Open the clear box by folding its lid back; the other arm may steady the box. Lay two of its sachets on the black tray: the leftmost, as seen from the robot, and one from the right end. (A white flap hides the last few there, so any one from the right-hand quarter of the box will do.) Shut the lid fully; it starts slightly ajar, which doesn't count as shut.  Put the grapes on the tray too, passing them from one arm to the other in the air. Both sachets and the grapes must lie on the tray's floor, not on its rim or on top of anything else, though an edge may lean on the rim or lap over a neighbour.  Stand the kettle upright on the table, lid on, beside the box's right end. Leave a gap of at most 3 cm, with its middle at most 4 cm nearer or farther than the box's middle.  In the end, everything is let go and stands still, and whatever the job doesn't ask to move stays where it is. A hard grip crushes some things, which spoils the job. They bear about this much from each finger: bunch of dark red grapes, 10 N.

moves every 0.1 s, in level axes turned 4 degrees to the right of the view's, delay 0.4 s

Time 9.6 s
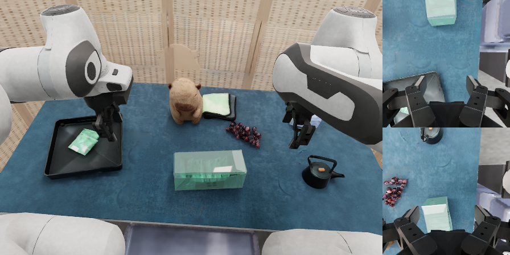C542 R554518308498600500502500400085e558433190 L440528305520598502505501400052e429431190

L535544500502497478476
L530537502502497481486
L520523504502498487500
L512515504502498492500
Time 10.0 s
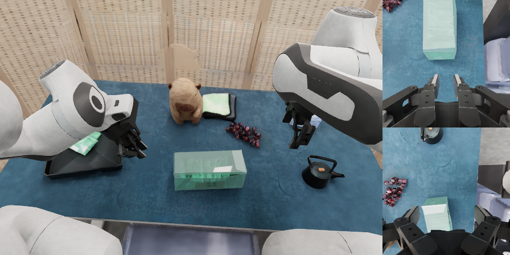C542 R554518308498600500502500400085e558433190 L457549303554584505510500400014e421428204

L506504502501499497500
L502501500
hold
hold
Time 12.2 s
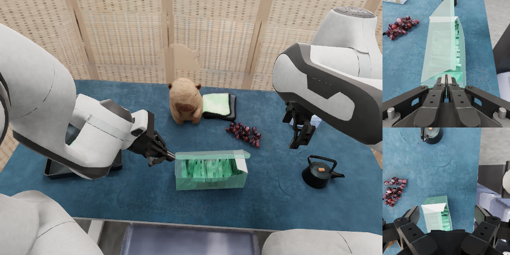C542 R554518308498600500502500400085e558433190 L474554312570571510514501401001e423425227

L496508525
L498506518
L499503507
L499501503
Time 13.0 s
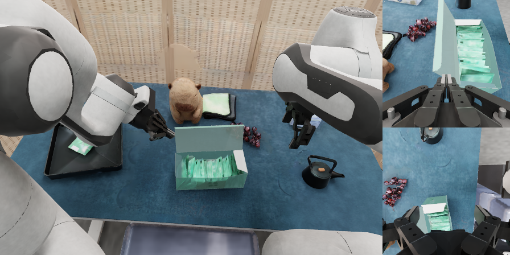C542 R554518308498600500502500400085e558433190 L471553330569571509513500401001e431426239

L496498482
L499497473503506503514
L502498472506513507514
L507501479508520512512
L507504486510525516500
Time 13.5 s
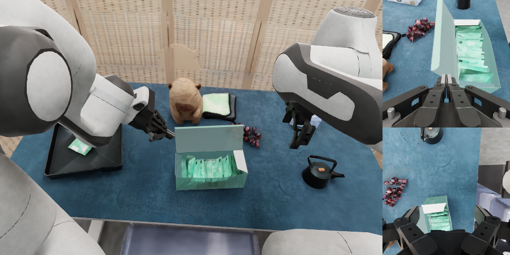C542 R554518308498600500502500400085e558433190 L471553326570571509513500401001e430426237

L508504490510526517500
L509504489510526516500
L509504488510526515500
L509504488511526516500
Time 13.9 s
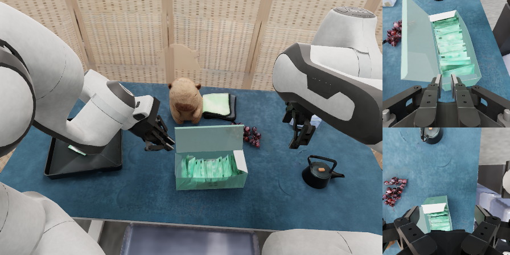C542 R554518308498600500502500400085e558433190 L473553317559581500483512402015e427425230

L509504489511526516500
L509503489511525516500
L508504489511525516500
L508504489511526516500
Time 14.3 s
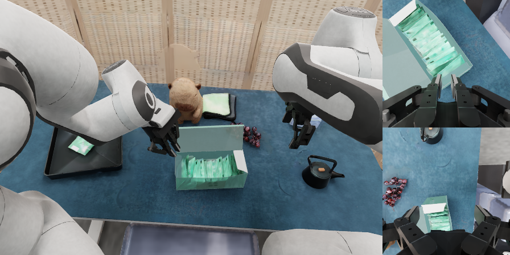C542 R554518308498600500502500400085e558433190 L477555312537593494443518420016e428425228

L507504490511526516500
L507503492512525516500
L507508492510521513500
L506512492508517510500
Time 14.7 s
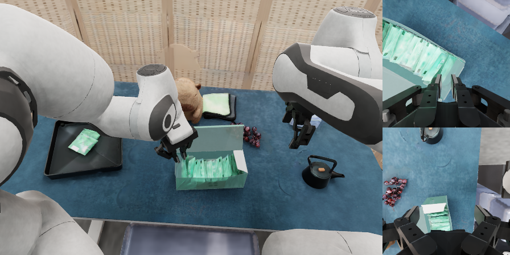C542 R554518308498600500502500400085e558433190 L482557307513599499413511453016e431424225

L502515497504508505500
L500515501
L499509502
L501503502
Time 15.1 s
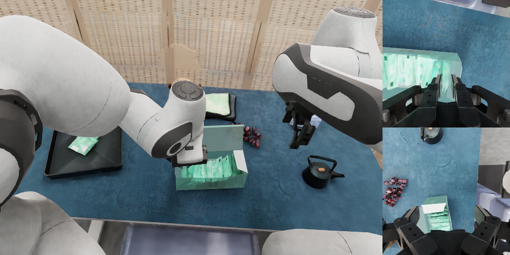C542 R554518308498600500502500400085e558433190 L485560303496599512401498485016e434424224

hold
hold
hold
hold
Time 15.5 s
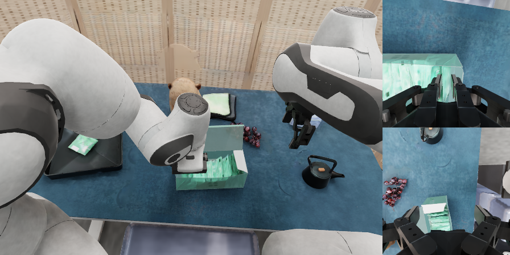C542 R554518308498600500502500400085e558433190 L485564304495599513401497486016e436425227

L500505499
L500511499
L500515500
L501514501
L501510501
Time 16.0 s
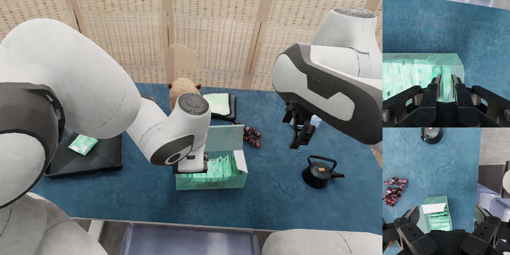C542 R554518308498600500502500400085e558433190 L485564304494599513401496486016e437425228

L501508501
L500505501
L500502501
hold
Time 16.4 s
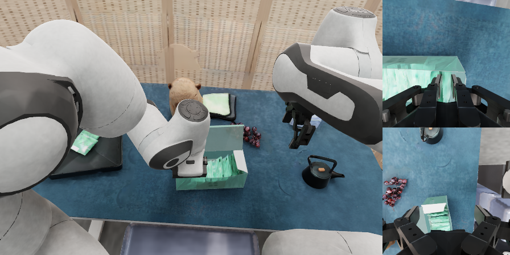C542 R554518308498600500502500400085e558433190 L485569303494599513401496486016e439425232

hold
L500502500
L500503500
L500503500
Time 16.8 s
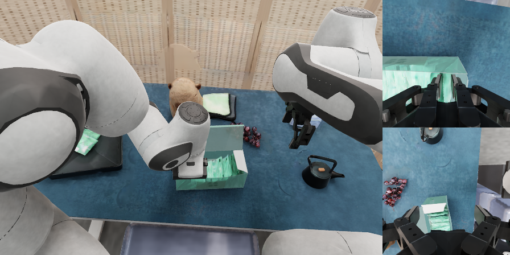C542 R554518308498600500502500400085e558433190 L485570303495599513401497486016e440426234

L499502500
L499502500
L499501500
L499501500
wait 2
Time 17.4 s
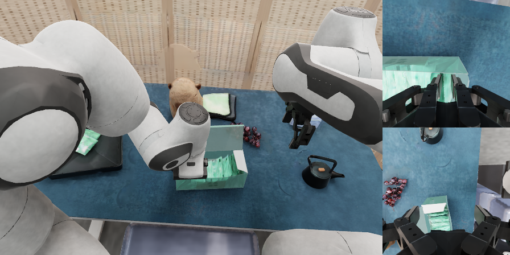C542 R554518308498600500502500400085e558433190 L485571304495599513401497486016e440426234

hold
L500501499500500500484
L500501500500500500484
L500501500500500500488
L500501500500500500494
L500501500500500500494
L500501500500500500494
hold
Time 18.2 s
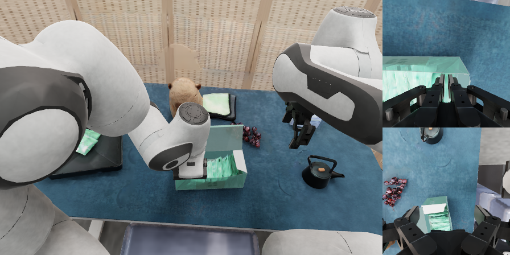C542 R554518308498600500502500400085e558433190 L485571304495599513401497486006e440426234

hold
L501493500
L502485500
L503472500
L504465499
L503452499
L501442499
L481454504496492502494
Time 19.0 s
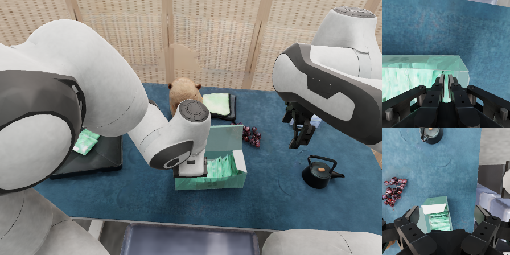C542 R554518308498600500502500400085e558433190 L486566304495599514401496486006e437425228

L461476507493483504494
L446502514491478505494
L445507515491477505494
L444510514491477506494
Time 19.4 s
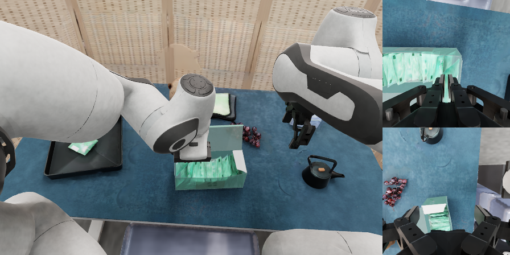C542 R554518308498600500502500400085e558433190 L484545304493599512402495481006e430424217

L444509516491477507494
L445509515491477507494
L445509515491477506494
L444509516492477506494
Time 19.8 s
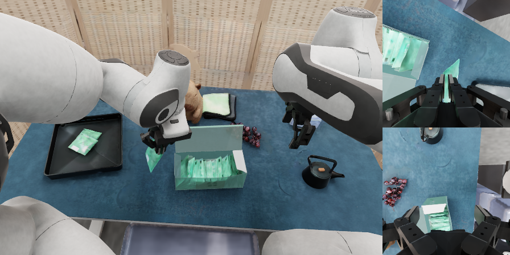C542 R554518308498600500502500400085e558433190 L459548310483598493416482449006e430425220

L443509516491476506494
L445509517491477506494
L446509517491477505494
L446509516491476505494
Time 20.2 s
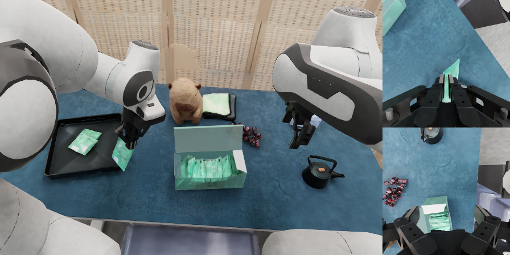C542 R554518308498600500502500400085e558433190 L433553315480594474441467426006e432426235

L445508516491476505494
L446508518491476506494
L448509518491476506494
L456511515491478505494
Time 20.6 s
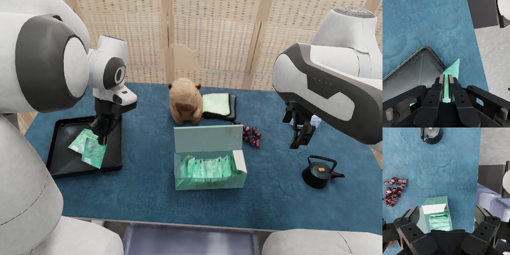C542 R554518308498600500502500400085e558433190 L408558321485588454475452416006e430431254

L464513513492479504494
L478517509493488501494
L486520506494497498494
L497524502494501498494
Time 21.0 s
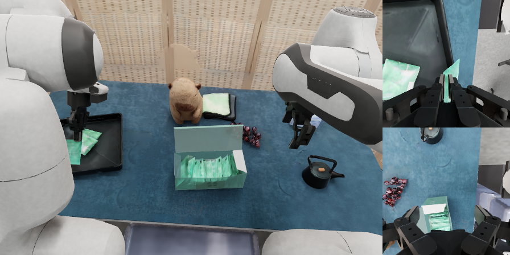C542 R554518308498600500502500400085e558433190 L385563326496579439510440421006e425443273

L503526500494501498494
L504520500496500498494
L503514501498499499494
L501503503
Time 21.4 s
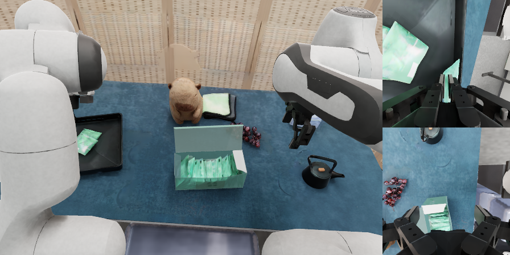C542 R554518308498600500502500400085e558433190 L377573327502573431518432429006e421455285

L502498503
L503497503
L503497502
L503498503
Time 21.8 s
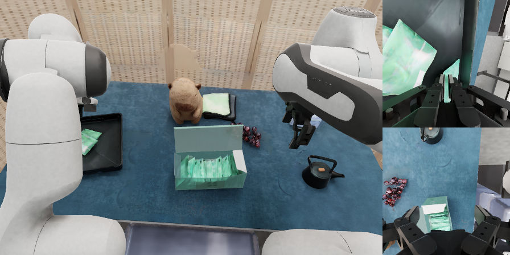C542 R554518308498600500502500400085e558433190 L377580326503569428518428432006e420461289

L502498503
L502498502
hold
hold
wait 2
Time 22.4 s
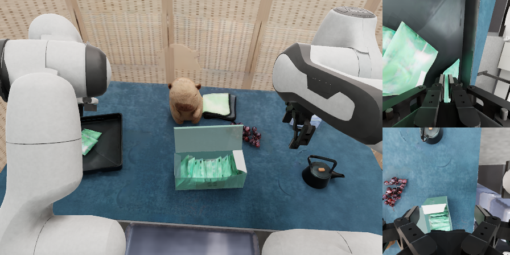C542 R554518308498600500502500400085e558433190 L378580327503569428517429432006e420461289

hold
R499507507500502502500 L500499500500500500514
R498514514501503503500 L500499500500500500514
R497530529501506506500 L498494508500500500513
R496539539502508509500 L496488516
R495545546502509510500 L511481516503506497494
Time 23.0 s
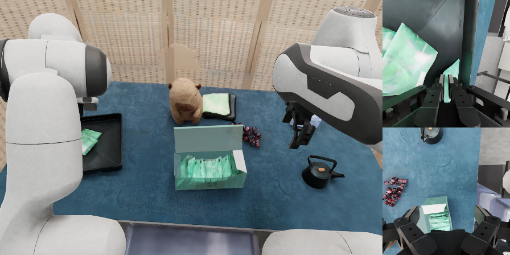C542 R554518308497600500501500400085e558431193 L378580327503569428517429432007e420461289

R494543546502509510500 L528479510507512495494
R493542545502509510500 L548483492511517494500
R494542545503510511500 L555487480513520493500
R495543546503510511500 L556492473513520493500
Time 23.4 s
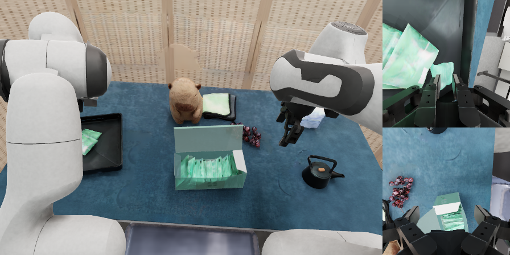C542 R553533323486599503489502401085e558427210 L378575332502571429514430430018e422458286

R493543546503509510500 L555492477514519493500
R493542547503509510500 L555490480513519493500
R494543547503509510500 L555490478513520492500
R495537541502508509500 L555490478513520492500
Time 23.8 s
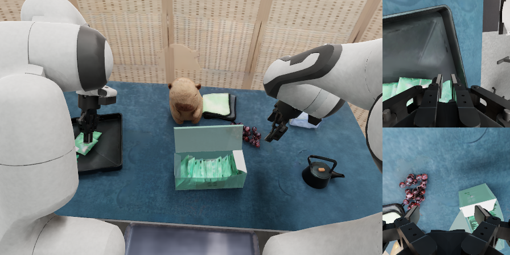C542 R550551341473596510474502403085e558426238 L401569326493582443486443419014e428442272

R496532535502507508500 L556490479514519493500
R497518523502505506500 L557490479514519492500
R498511515502503504500 L558490479513519492500
R498504506 L557490480513519492500
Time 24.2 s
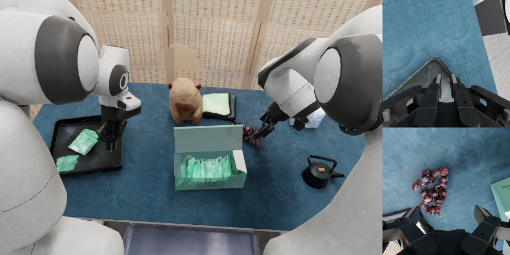C542 R548569359462591517461501408085e555433262 L426564318489592463456462419014e432430249

R498501502 L558490482513520492500
L560492486513519491500
L561494490512518491500
L562498498508518490500
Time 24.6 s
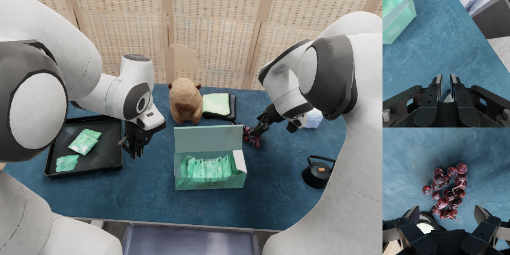C542 R547575366457588521456500410085e555439272 L450559309493598484430484431014e433425229

L563500502505517489500
L563502509504516488500
L564503512504515488500
L564504512503515488500
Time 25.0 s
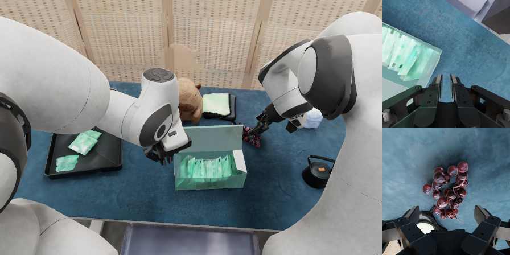C542 R547575366457588521456500410085e555439272 L477557304504600502412504453014e433424221

L563504513503516489500
L553510511503512492500
L544517509502507495500
L527518506501503498500
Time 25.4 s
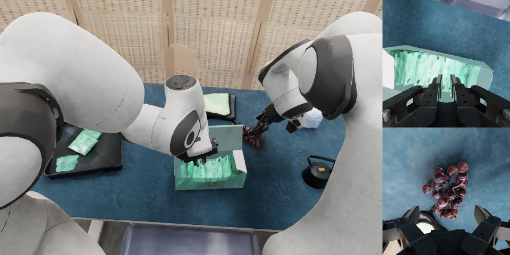C542 R547575366457588521457500410085e555439272 L503558308522598504406522475014e439425230

L517512504
L506504502
L502500501
hold
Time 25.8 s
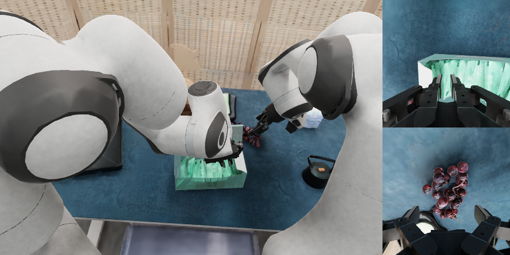C542 R547575366457588521456500410085e555439272 L521564311530595504406530487014e449428240

hold
hold
hold
hold
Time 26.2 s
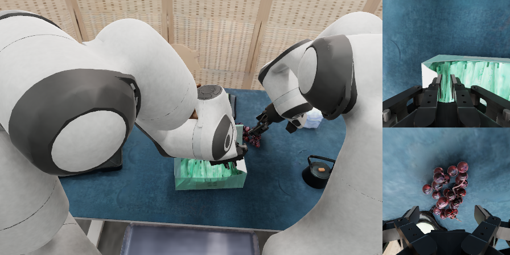C542 R547575366457588521456500410085e555439272 L523564311530595504406530487014e452430243

L500506500500500497505
L498511499500500495505
L497514499501500496500
L499511499501500497500
L502506500
L502506501500500498500
L502504501
L501502500
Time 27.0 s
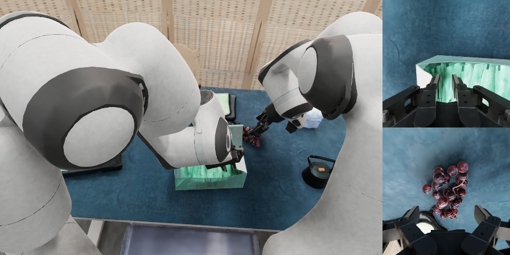C542 R547575366457588521456500410085e555439272 L522569311535593504407536487019e454431245

hold
hold
hold
L500500500500500504500
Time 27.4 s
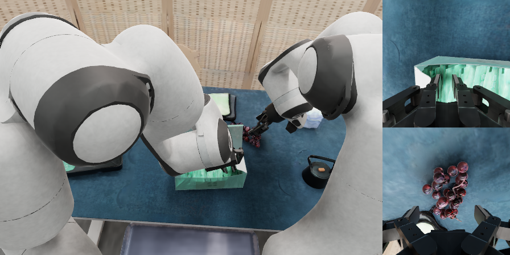C542 R547575366457588521456500410085e555439272 L522570311537593504408537487019e455431246

L500500500499500508500
L500500500499500509500
L500500500499500508500
L500500501499500504500
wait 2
